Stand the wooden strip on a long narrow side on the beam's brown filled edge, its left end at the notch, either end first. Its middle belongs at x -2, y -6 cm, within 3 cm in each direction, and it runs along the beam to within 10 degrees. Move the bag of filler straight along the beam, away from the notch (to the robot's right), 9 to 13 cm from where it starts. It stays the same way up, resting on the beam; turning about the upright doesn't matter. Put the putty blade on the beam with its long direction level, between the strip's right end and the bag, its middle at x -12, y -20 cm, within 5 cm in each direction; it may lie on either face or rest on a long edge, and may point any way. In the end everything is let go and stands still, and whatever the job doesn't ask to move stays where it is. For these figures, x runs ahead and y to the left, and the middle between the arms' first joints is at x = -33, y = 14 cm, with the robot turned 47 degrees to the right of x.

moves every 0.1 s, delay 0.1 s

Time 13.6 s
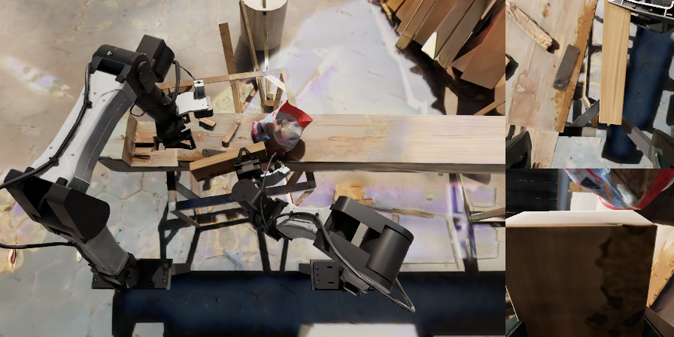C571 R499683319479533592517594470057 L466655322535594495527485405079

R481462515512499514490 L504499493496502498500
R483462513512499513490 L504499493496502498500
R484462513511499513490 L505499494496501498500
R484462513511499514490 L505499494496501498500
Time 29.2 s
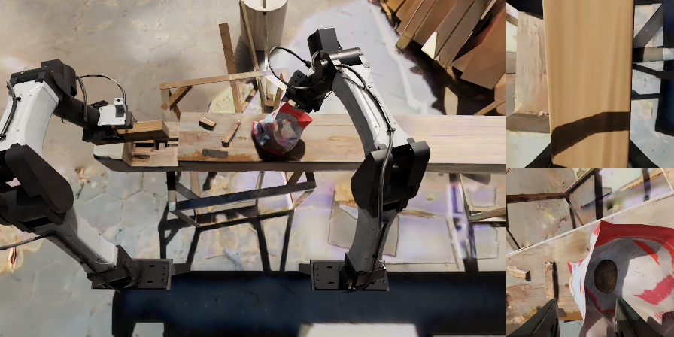C571 R531670354462590521583543464039 L412678332534594505510502401031

R499501494 L496511499496500499490
R499501494 L497511499496500499490
R499501494 L497509499496500500490
R499501494 L498507499497500500490
R500500495 L497506499497500500490
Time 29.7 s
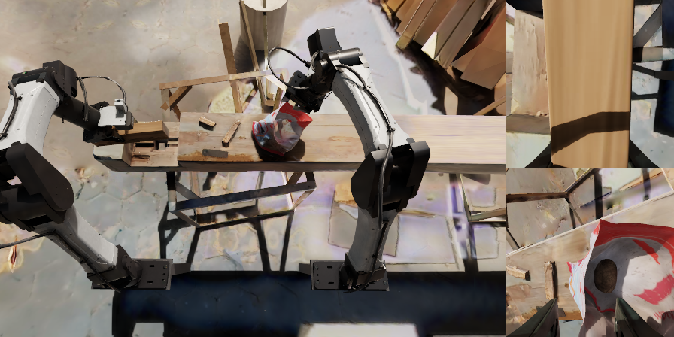C571 R531671354462590520583543464039 L412680331534594504510501401031

R500498496 L498506499497500500490
R500497497 L498506499497501500490
R500497498 L498506499497501500490
R500497498 L497506499497500500490
R496504499498499501500 L498506499497500500490
R493510500497499502500 L497506499497500500490
R490517502495499503500 L497506499497500500490
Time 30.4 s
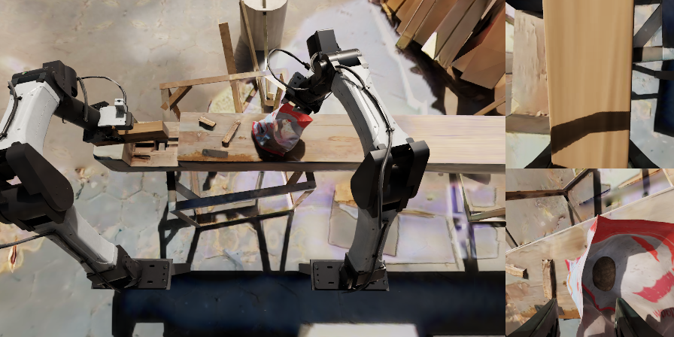C571 R531671353462590519583543464039 L412680331534594504510501400031

R488522504494499503500 L497506499497500500490
R491517505496500502500 L498506499497500500490
R491511505497500502500 L497506499497500500490
R491506506499501503500 L498505499
